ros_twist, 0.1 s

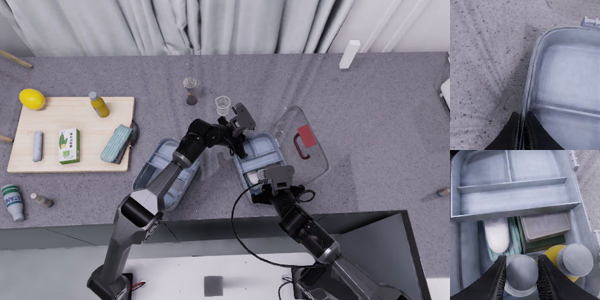R 260 -176 118, 63 10 -77, 16 -99 0, 24. L 417 -108 89, 27 -53 -80, -89 -45 0, 5. Camera -1 0 1013, 38 -5 -92, -4 -100 4

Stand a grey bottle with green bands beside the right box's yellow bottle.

right_twist: {linear: {x: 0.000, y: 0.004, z: 0.006}, angular: {x: 0.00, y: 0.00, z: 0.00}}
right_gripper: {position: 0.000}
left_twist: {linear: {x: 0.000, y: 0.000, z: 0.000}, angular: {x: 0.00, y: 0.00, z: 0.00}}
left_gripper: {position: 0.000}
